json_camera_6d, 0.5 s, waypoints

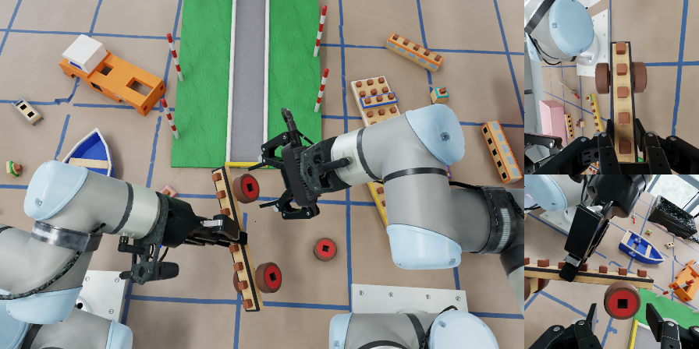R -4 20 682, -71 23 66, -29 -96 2, 64. L -48 114 688, 70 31 65, -72 24 66, 32. Camera 900, 1 -39 -92
{"right": {"position": [-0.004, 0.020, 0.682], "rotation": [-0.639, 0.181, -0.747, -0.291, -0.957, 0.017], "gripper": 0.064}, "left": {"position": [-0.048, 0.114, 0.688], "rotation": [-0.046, 0.920, -0.389, -0.715, 0.241, 0.656], "gripper": 0.032}}

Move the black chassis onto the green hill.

{"right": {"position": [0.017, 0.016, 0.666], "rotation": [-0.649, 0.183, -0.739, -0.296, -0.955, 0.024], "gripper": 0.064}, "left": {"position": [-0.048, 0.114, 0.688], "rotation": [-0.047, 0.920, -0.389, -0.715, 0.241, 0.656], "gripper": 0.000}}
